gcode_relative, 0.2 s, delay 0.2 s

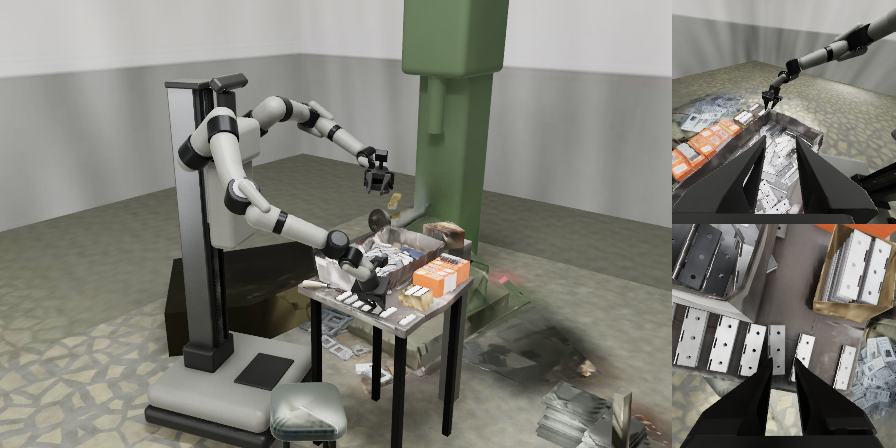R 551 -161 21, 18 40 -90, 98 -9 16, 26. L 432 168 259, 14 -96 -23, -98 -17 9, 36. Camera 985 -1639 832, -34 88 -34, 93 36 0

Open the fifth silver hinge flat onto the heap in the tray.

T1 G91 G1 X-3.3 Y0.1 Z-0.9 A0.3 B1.8 C0.4 S26.8
T2 G91 G1 X0.0 Y0.0 Z0.0 A0.0 B0.0 C0.0 S36.2
